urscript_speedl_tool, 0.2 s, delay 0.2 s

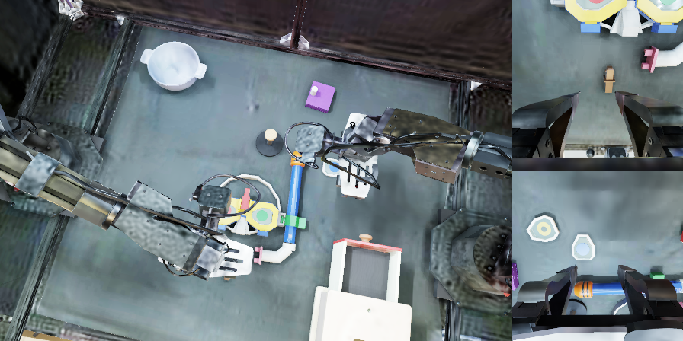R 182 631 180, -5 100 2, -19 2 -98, 49. L -75 647 -1, 5 100 -5, 99 -5 -13, 40. Camera 727, 1 96 27, 100 -1 0

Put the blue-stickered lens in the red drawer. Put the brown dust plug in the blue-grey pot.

speedl(in_tool([-0.003, -0.003, 0.084, 0.00, 0.00, 0.00]), a=5) # right
rq_move(45) # right
speedl(in_tool([-0.004, 0.048, 0.077, 0.01, 0.01, 0.01]), a=5) # left
rq_move(85) # left
